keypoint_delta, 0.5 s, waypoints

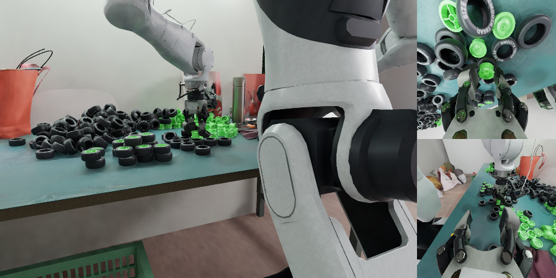R 197 68 1000, -91 0 -42, -42 0 91, 63. L -43 198 963, 0 100 0, 86 0 -51, 32. Camera 248, 0 23 97, 100 0 0

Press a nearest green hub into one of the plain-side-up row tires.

R500500500499500504502500496 L501512498488500507512500493
